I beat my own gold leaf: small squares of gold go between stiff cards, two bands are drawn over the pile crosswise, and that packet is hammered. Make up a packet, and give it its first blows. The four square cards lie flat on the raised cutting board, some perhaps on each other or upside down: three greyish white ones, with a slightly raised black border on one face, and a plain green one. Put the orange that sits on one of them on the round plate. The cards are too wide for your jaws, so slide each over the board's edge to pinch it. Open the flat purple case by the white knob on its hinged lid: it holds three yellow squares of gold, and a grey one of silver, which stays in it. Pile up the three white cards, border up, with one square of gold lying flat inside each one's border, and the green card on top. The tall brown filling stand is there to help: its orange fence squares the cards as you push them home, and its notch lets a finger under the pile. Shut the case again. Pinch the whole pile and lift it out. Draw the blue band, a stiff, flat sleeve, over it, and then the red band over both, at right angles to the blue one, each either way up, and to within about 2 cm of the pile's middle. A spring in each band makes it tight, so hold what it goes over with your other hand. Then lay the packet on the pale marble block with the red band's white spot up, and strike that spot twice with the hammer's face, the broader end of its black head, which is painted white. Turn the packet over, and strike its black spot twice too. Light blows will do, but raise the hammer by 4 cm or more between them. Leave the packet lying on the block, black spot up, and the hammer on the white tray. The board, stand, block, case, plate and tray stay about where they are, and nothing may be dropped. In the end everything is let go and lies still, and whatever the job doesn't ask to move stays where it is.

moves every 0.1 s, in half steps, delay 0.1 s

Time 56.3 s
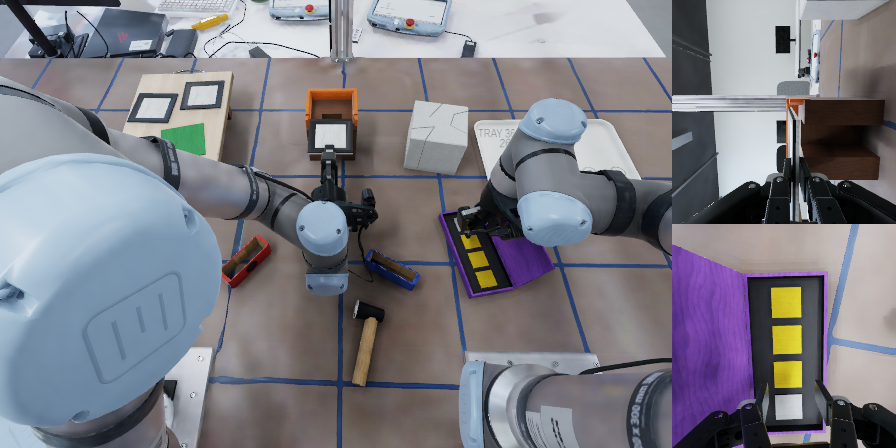C560 R576665339500600500402500481046 L497648384502500600500600500006

L503512536
L503506540
L503504544
L503502546
L503502546
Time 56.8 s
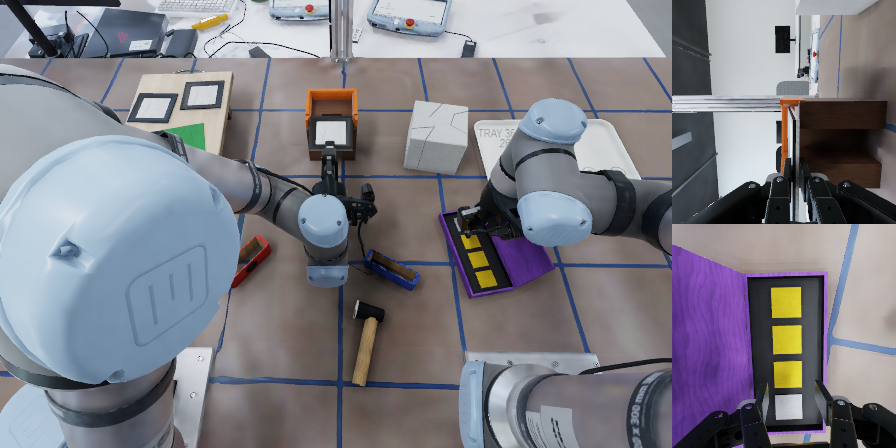C560 R576665339500600500402500481046 L497650389502500600500600500006

L503500546
L501500546
L501500546
L501500546
L503500546
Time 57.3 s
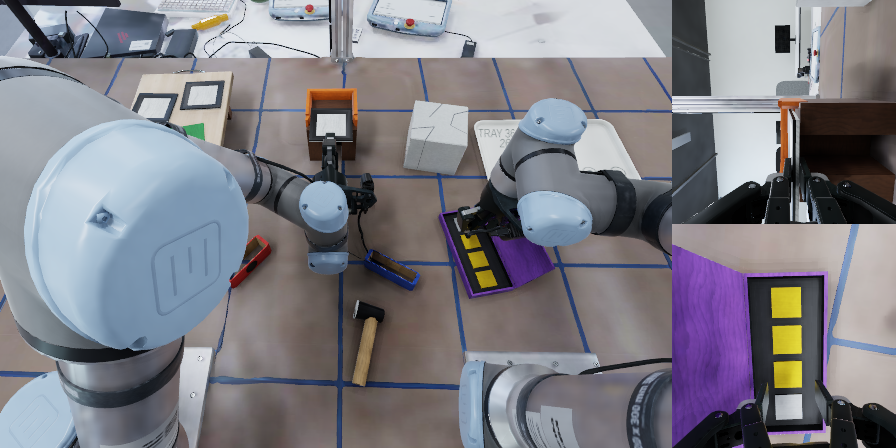C560 R576665339500600500402500481046 L497650396502500600500600500006

L503500546
L503500546
L503502544
L501502542
L501504534
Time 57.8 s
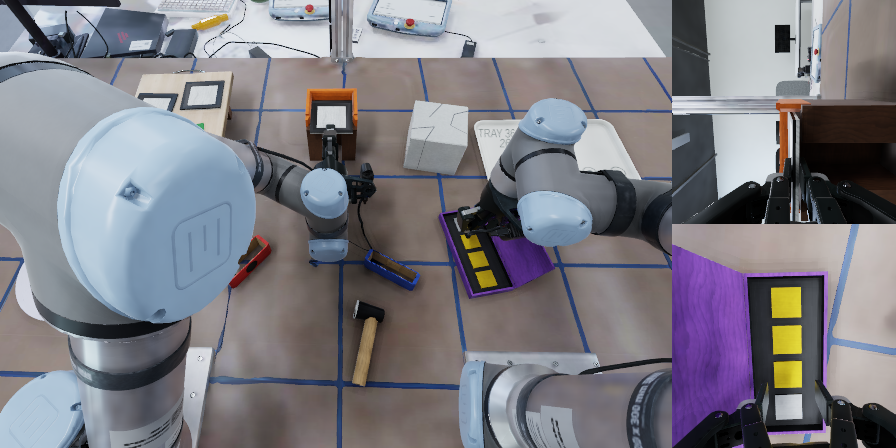C560 R576665339500600500402500481046 L498650403502500600500600500006

L501504530
L501504522
L501504516
L502502512
L500500508
